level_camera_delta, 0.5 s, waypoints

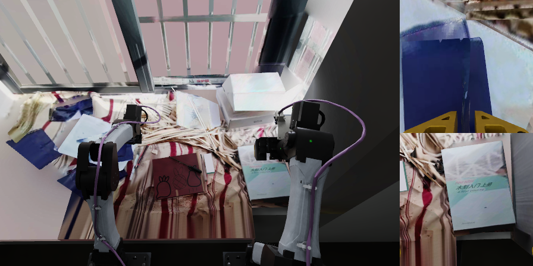R 231 625 365, 2 89 46, 100 -2 -1, 93. L -326 895 587, -40 84 37, 92 37 15, 8. Camera 942, 0 82 57, 100 0 0

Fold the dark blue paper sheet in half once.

R500500500 L505502502500499500492
